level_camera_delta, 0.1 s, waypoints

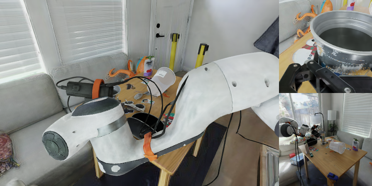R -116 374 536, 15 32 94, 99 -1 -16, 80. Camera 441, 1 53 85, 100 -1 0

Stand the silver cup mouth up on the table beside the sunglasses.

R500512499498500499480
